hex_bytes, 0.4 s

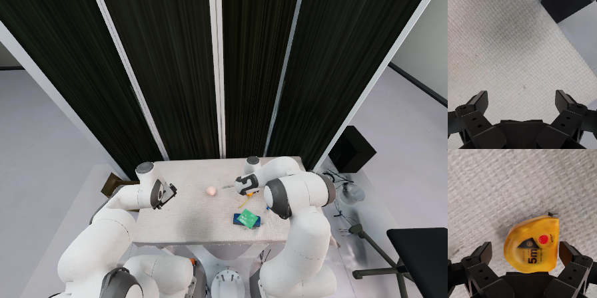R 139 1085 564, 0 100 0, 87 0 -50, 85. L -332 904 401, 0 100 0, -66 0 -75, 85. Camera 1119, -2 76 65, 100 2 0

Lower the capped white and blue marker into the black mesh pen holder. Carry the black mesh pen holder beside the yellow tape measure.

8077FE7FF800800800005800800800800800800000
